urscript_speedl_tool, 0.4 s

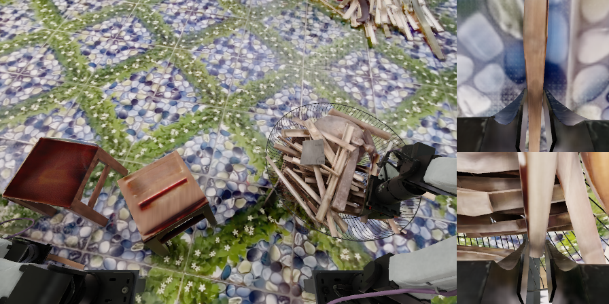R 414 680 168, 3 100 7, 92 0 -39, 18. L -661 969 73, -37 93 9, 26 1 97, 17. Camera 986, 1 88 47, 100 -2 0

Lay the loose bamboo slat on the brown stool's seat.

speedl(in_tool([0.000, 0.000, 0.000, 0.00, 0.00, 0.00]), a=5) # right
rq_move(255) # right
speedl(in_tool([0.008, 0.000, -0.036, 0.00, 0.00, 0.00]), a=5) # left
rq_move(255) # left
